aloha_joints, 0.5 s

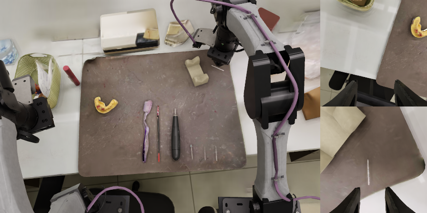R joints 11 136 113 -68 1 -52, 448 -146 53, -1 -1 -100, 89 -45 0, 27. L joints 25 66 65 -75 1 4, 197 319 206, 22 8 -97, 35 -94 0, 40. Camera -3 -5 861, 34 5 -94, 2 -100 -5
[0.441, 1.153, 1.126, -1.308, 0.015, 0.074, 0.45, 0.188, 2.366, 1.975, -1.188, 0.013, -0.911, 0.30]

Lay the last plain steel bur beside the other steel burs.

[0.444, 1.154, 1.139, -1.308, 0.025, 0.088, 0.46, 0.190, 2.366, 1.975, -1.198, 0.009, -0.914, 0.29]
